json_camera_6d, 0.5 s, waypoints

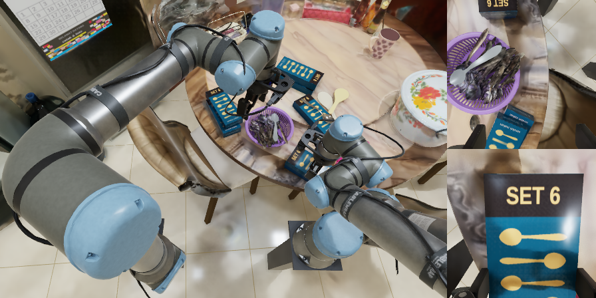R 337 67 945, 3 38 92, 59 -75 29, 83. L 97 -128 820, 1 47 88, -63 69 -36, 88. Camera 933, -1 -47 -88
{"right": {"position": [0.337, 0.067, 0.945], "rotation": [-0.804, -0.537, 0.254, 0.593, -0.751, 0.291], "gripper": 0.083}, "left": {"position": [0.097, -0.128, 0.820], "rotation": [0.777, 0.552, -0.302, -0.630, 0.690, -0.358], "gripper": 0.088}}

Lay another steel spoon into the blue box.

{"right": {"position": [0.337, 0.062, 0.949], "rotation": [-0.804, -0.538, 0.253, 0.593, -0.747, 0.298], "gripper": 0.083}, "left": {"position": [0.096, -0.128, 0.820], "rotation": [0.777, 0.553, -0.301, -0.629, 0.690, -0.357], "gripper": 0.088}}
